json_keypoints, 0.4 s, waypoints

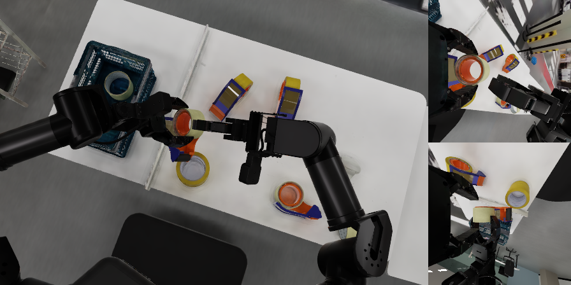R 470 9 232, 4 73 -68, -30 66 69, 83. L 471 56 191, 30 -65 -69, -89 -46 5, 85. Camera 235 -78 1293, 18 4 -98, 30 -96 1
{"right": {"points": [464.8, -78.8, 313.6, 485.6, -24.7, 196.5, 454.6, 43.3, 268.1]}, "left": {"points": [434.4, 134.3, 274.5, 424.3, 31.7, 193.7, 517.1, 80.2, 188.6]}}

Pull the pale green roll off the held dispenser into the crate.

{"right": {"points": [474.3, -124.8, 351.9, 496.2, -70.0, 235.3, 464.6, -2.3, 307.2]}, "left": {"points": [441.8, 139.3, 275.6, 452.8, 43.9, 197.0, 506.8, 76.6, 190.5]}}
